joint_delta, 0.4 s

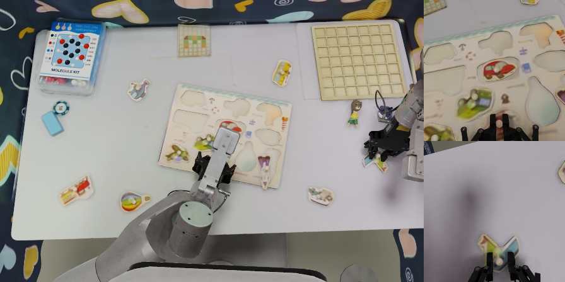R joints 87 53 -123 -72 -13 -62 51, 340 -370 19, -34 7 -94, 20 98 0, 20. L joints 1 20 54 -121 -49 48 61, 324 11 28, 67 -18 -72, -34 -94 -8, 9. Camera 135 13 839, 28 1 -96, 1 -100 -1

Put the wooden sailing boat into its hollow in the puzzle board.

R506498487502496501484491 L513495496505521501487497
